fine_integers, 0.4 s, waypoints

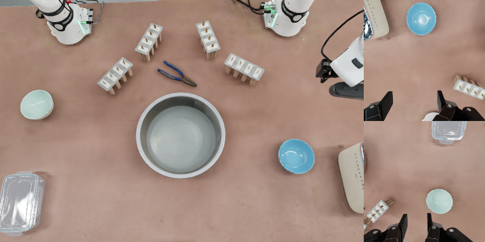R 512 -597 418, -9 21 -97, 11 -97 -22, 34. L 513 441 419, -15 15 -98, -22 -97 -12, 71. Camera 830 29 1042, -32 -2 -95, 2 100 -3
51167,-59718,41763,-29173,-1818,1171,3417,51340,44079,41945,-29778,3254,2435,7105

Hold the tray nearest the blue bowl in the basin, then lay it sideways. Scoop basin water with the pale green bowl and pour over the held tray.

47288,-63169,31475,-25821,-3327,-1361,3456,49930,37866,32612,-26307,9848,7160,7159
